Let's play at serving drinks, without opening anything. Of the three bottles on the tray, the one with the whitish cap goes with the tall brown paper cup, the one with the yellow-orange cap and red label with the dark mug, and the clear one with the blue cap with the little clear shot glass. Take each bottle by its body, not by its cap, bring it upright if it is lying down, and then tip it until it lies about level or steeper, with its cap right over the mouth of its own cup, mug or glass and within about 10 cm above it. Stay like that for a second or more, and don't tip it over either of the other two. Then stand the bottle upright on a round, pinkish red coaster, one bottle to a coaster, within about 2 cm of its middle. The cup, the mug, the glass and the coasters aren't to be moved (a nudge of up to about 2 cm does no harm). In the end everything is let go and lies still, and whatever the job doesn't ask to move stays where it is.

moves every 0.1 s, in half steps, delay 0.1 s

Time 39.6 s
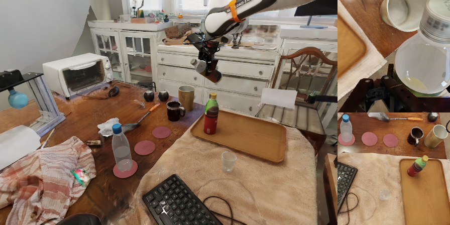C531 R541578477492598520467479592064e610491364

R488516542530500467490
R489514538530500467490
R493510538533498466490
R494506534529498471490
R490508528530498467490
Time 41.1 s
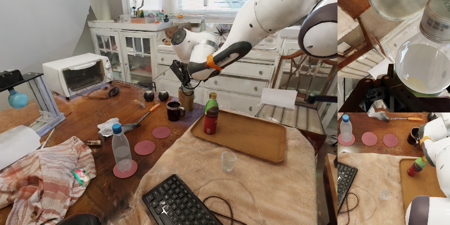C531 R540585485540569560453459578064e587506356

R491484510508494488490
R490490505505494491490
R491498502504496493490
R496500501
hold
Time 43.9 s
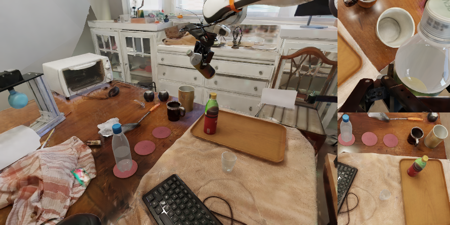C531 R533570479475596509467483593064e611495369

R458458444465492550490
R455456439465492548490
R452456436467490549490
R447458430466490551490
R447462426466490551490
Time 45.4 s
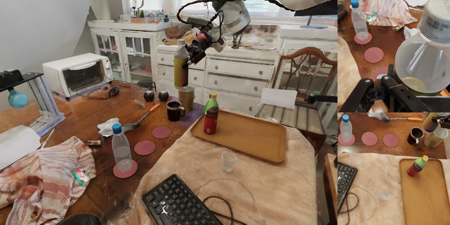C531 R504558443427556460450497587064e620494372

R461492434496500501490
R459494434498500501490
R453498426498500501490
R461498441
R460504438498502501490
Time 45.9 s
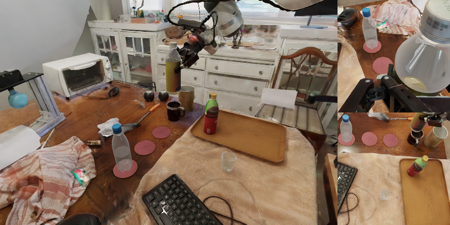C531 R495558430430555454444498583064e617493370

R460506438498502501490
R454510430498500501490
R464506446
R461510443498502501490
R459514442498500501490
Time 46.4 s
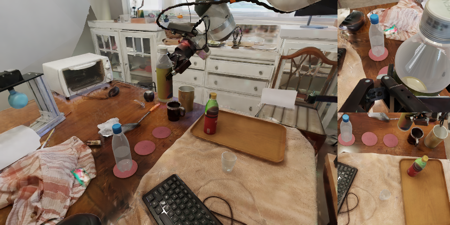C531 R486561418433556451440498580064e613493367

R453520434498500501490
R461518449
R457526448498502501490
R455534447498500501490
R450542444498498501490
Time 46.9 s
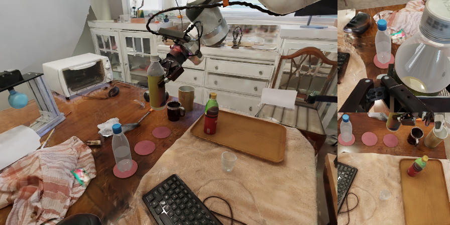C531 R479564407436556448436498576064e609493365

R458536457
R458546459498500501490
R457552460498498501490
R454560457498496501490
R461548470
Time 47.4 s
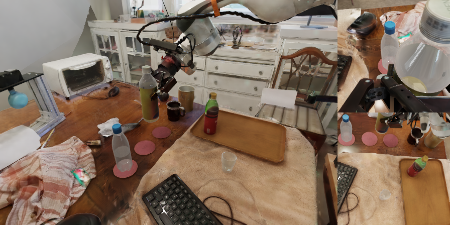C531 R473571397439556444432498573064e605496365

R461558476
R463566483
R463578483498506501490
R469562491498506501490
R474562497498508501490
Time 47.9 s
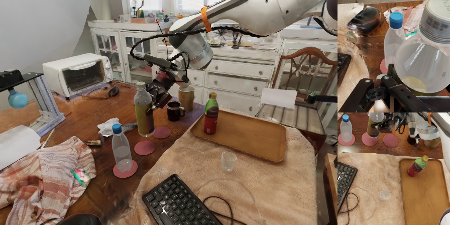C531 R468584389441556442429498570064e600501366

R479556506498508501490
R483554510498508501490
R485548510498508501490
R483542510498508501490
R483534510498508501490
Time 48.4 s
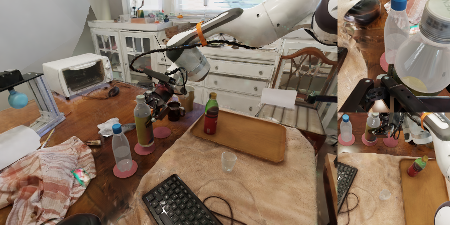C531 R467595388441556441429499570064e597507367

R483526510498508501490
R485522510498508501490
R485520510499508502490
R485518510499508502490
R485520508498508501490
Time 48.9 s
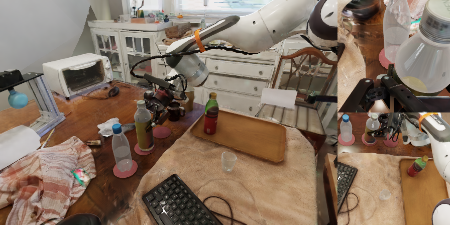C531 R466600388441555441429498570064e596510368

R485516508498508499490
R487512509498508499490
R487508509498508499490
R487508509498508499490
R487508509498508499490
R487508509498508499490
R489508509498508499490
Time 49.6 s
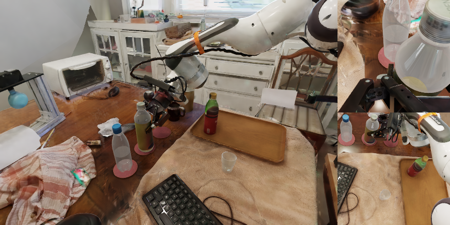C531 R466601388441555441429498570064e596511368

R490508507498508499490
R492508506498506499490
R496510505
R497510503
R499510504
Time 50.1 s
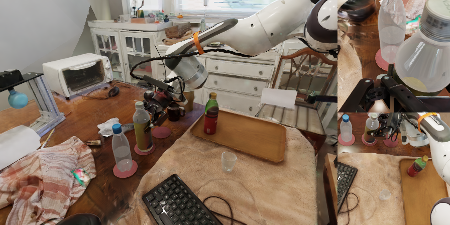C531 R465601389439554442431499572064e596512368

R499510504
R499510502
R499510502502502501522
R499510502502500501522
R499510502502500501522
R502506499502498501515
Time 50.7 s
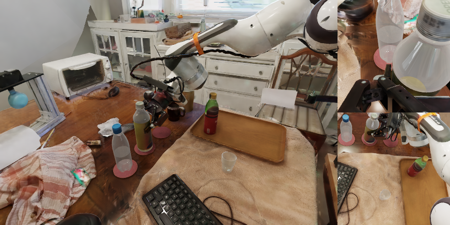C531 R464602389438555443432499573074e595512368

R505500497502498501506
R506494500
R506492500
R507492498
R507494498
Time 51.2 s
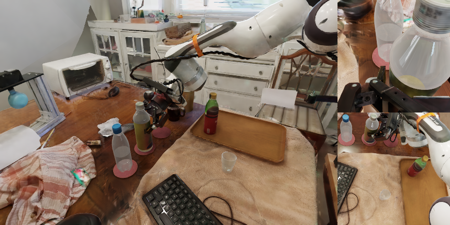C531 R464603389438555444432498573085e595513369

R507494496
R507494496
R507494496
R519482508
R532468518
R556440537
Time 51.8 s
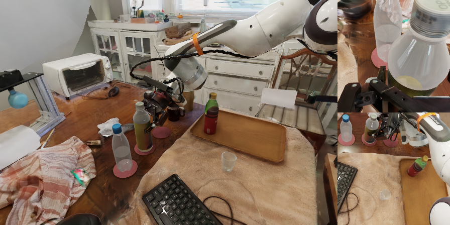C531 R464602390438555444432497573085e596511368

R577416552
R591396554497506497500
R598386549497512497500
R611396534495518496500
R623408521495522496500
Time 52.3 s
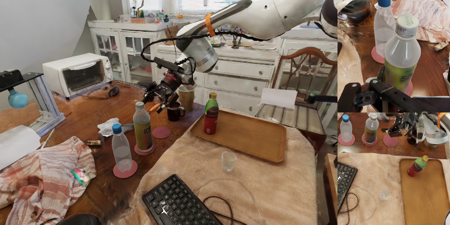C531 R475586402435554447434495575085e604501368

R624434509495520496500
R622454502497518497500
R615466498496514499500
R582482491498510499500
R579486492498508499500
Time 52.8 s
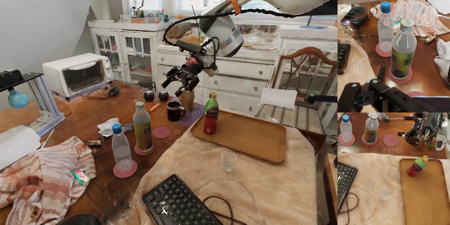C531 R494573409429554454444497583085e617485362

R581486494498508501500
R590484499498510501500
R570484497498506501500
R576484497498506501500
R578486498499506504500
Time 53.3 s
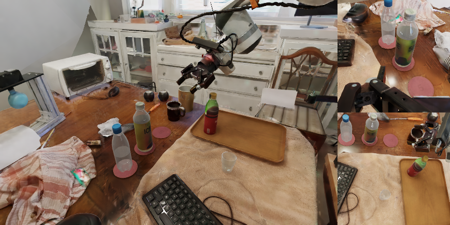C531 R509571411427554458449498586085e624478357

R588488499499508504500
R568490495499506504500
R570492495497508503500
R572494496497508503500
R584496499497508503500
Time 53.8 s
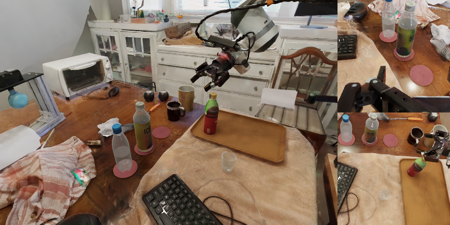C531 R522571414424552462454498589085e630474352

R564496496499506504500
R567500499498508506500
R570504497498508506500
R580508498496510505500
R561504497496506505500
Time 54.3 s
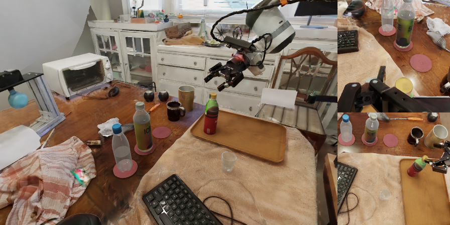C531 R537572416421551467460498592085e634471349

R561512497496508505500
R559520498498510508500
R561528497498512508500
R549524496498508508500
R533528493496508507500
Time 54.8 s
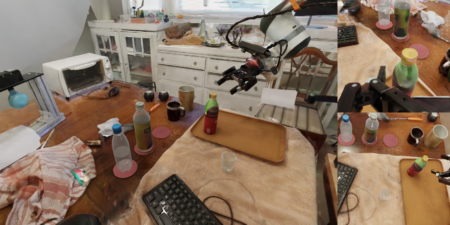C531 R550577418417548472468499595085e637470347

R514530494496508507500
R502532492496506507500
R495534494498506506500
R494534498498506506500
R495532503499504504500
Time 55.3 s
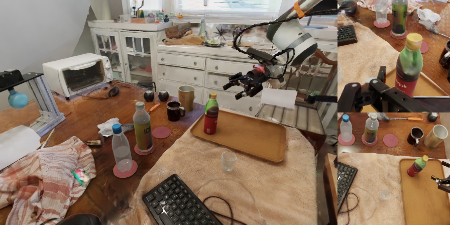C531 R555581417414545476473500596085e638470348

R494530505499504504500
R494528507
R494528507499504502500
R494528507
R492522506
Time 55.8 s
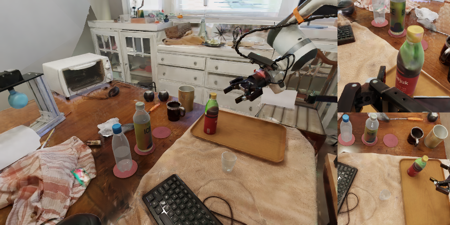C531 R555585417413543478476500597085e638471350

R492516506
R490512505
R490510505
R490508505
R490506505
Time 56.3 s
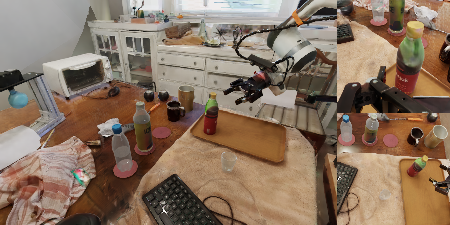C531 R556587417412543479476500597085e638471351

R492502506
R494500507
R496498507
R499498504
hold
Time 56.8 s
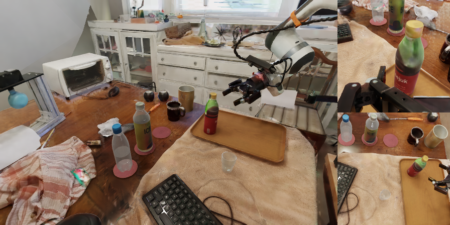C531 R554588417412543479476500597085e638472352

hold
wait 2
R473506492
R446512484
R423522479
R409530477
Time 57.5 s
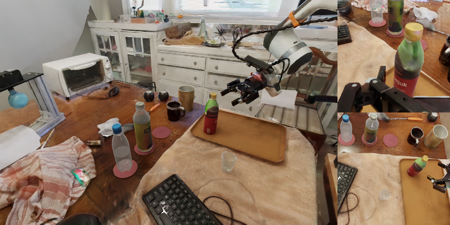C531 R551588417412543479477500597085e637473353

R412546479
R422558483
R444576492
R463590498
R478576504
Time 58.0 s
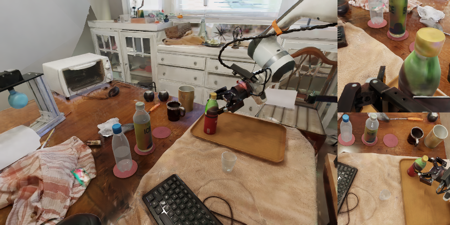C531 R537596412412543478476500597085e633477358

R488558507
R491532508
R494514507
R496504505502502501460
R497502503502502499460
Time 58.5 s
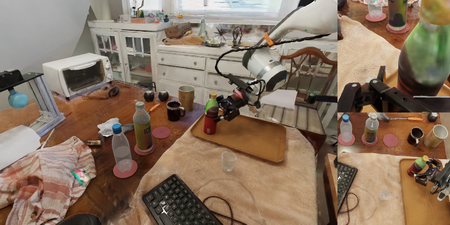C531 R535605413412542478476501597084e631482365

R498502501502500499460
R498502499501500498460
R498502499501500498460
R500502500501500498460
R501502498501500498460
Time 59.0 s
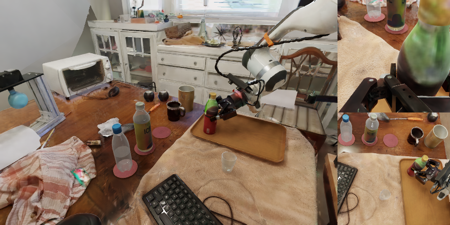C531 R535605413412542479477500597057e631482365

R502502499501500498460
R502502499
R505502497
R505502497
R504502499
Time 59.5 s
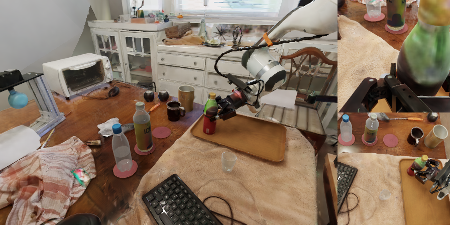C531 R535605413412542479477500597057e630482364

R504478499
R504454499
R505408497
R502364494
R503376488
R504404478
R506442473496496501490
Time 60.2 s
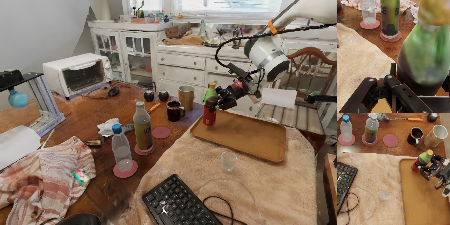C531 R534593417412544482479498598057e631477358

R508470471493494502490
R507482475493494502490
R504482480493494502490
R504480487495496503490
R504482495
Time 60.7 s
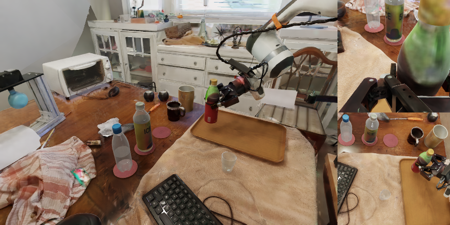C531 R535590413412544480477500597057e632474354

R504486499
R504492499
hold
hold
hold
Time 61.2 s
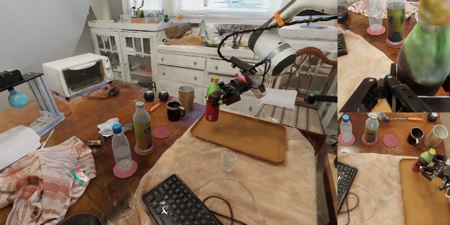C531 R536587413412543479477500597057e632473353

R496502501
R496502501
R497502503
R499502504
R499502504
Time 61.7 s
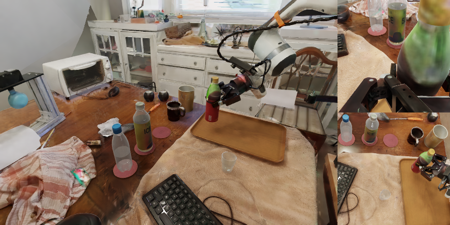C531 R535587412412543478476501597057e632473352

R499502504
R499502504
R497502503
R497502503
R497502503
R499502504
R499502504
R490458507491510504490
R480414511481518507490
R458386517469526512490
R443372517463530514490
R430386517458530515490
R422408517454528516490
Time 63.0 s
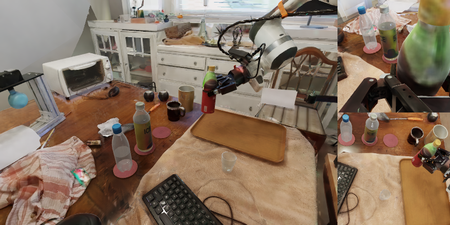C531 R530575415408537484488514598057e633471348

R440442514465520513490
R434464518464520510490
R428474525460522509490
R414486531454524509490
R404494535452524509490
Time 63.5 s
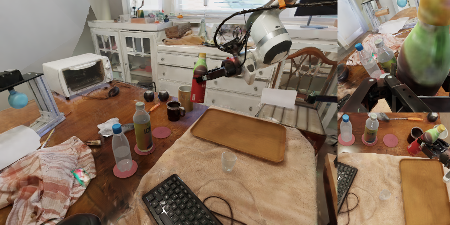C531 R519564417404527489500536593057e631470346

R402508536448524508490
R405518539448524508490
R412530539446522507490
R415536540446522507490
R424544538444520505490
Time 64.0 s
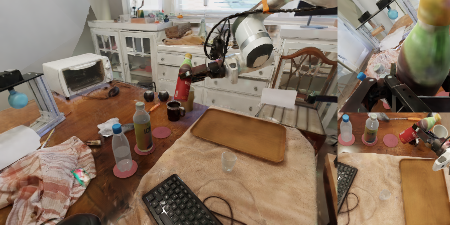C531 R504565420402522495510563577057e626475353

R427548537444520505490
R434552533445518503490
R439554530445518503490
R447556526445516503490
R452558523443516502490
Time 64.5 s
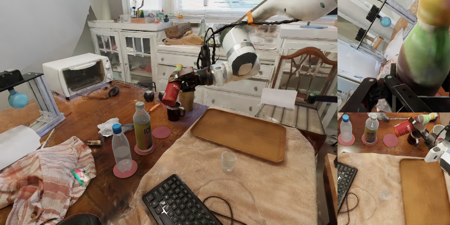C531 R494573424402519498515585550057e621483362

R458560521444514500490
R463562520444512500490
R468558518446510499490
R473554515450508500490
R478546510461504499490
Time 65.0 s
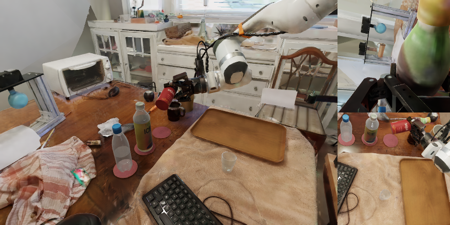C531 R490582426402518498517597517057e618490368

R481542507465502498490
R484536504467500499490
R485532502469498499490
R485528500473498498490
R486528498467498499490
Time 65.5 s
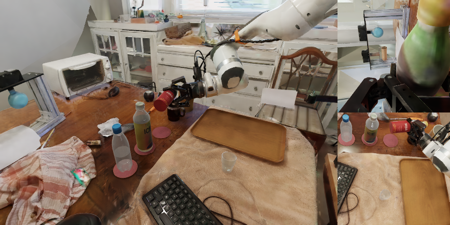C531 R489587427402518497518598495057e617495372

R488528499460496501490
R488524497466496501490
R490520499479496502490
R494514500489498503490
R494510500493496502490
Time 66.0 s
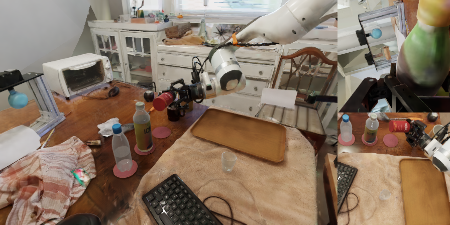C531 R488590427402518494519596477057e616498374

R494508498
R496508499
R496510499
R498510499
R498508499
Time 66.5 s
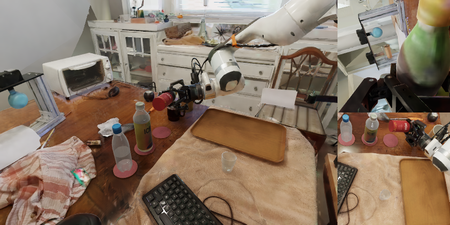C531 R487590427402517492518595475057e616499374

hold
hold
R497498497
R499498498
hold
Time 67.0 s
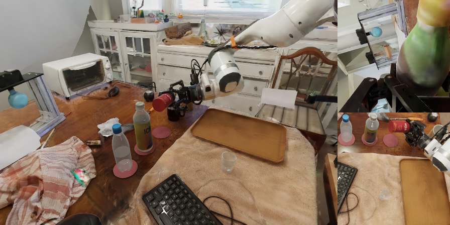C531 R487591427402517491518595475057e615500375

hold
R504498501
R504498501
hold
hold
R502496499
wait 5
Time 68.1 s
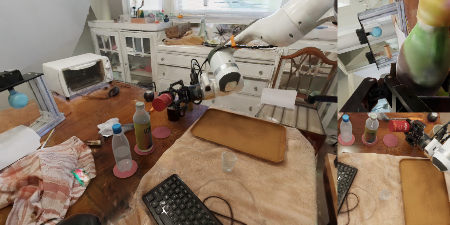C531 R487591427402517492518595475057e615500375

R503502497
R503504497
R503504497
R503500497516502496490
R503498497531502492490
R501492498547502489490
R499486498553502489490
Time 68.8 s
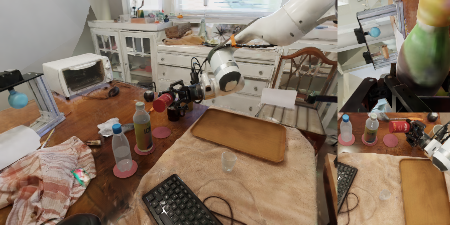C531 R487591427402519493520596482057e615499374

R497482495556502487490
R498484493558500488490
R500486494558500488490
R502486494558500488490
R501488496558500488490
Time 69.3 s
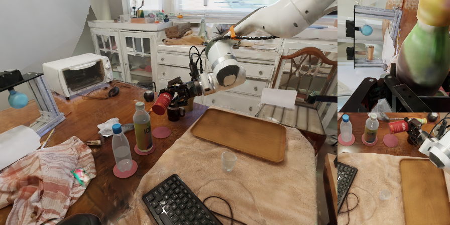C531 R486588427404528500528595515057e614494369

R501488496558498488490
R500486494556496487490
R498486493556496487490
R496488491556496487490
R495488490556496487490
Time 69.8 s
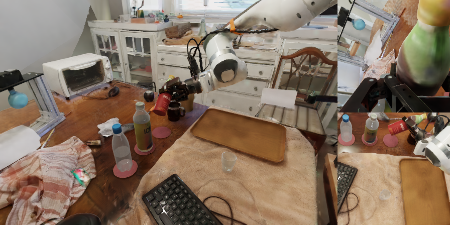C531 R486586427406534508534582547057e612489363

R495492488556494485490
R493494488556494485490
R493494488554494485490
R491496487554494485490
R492500485554492485490
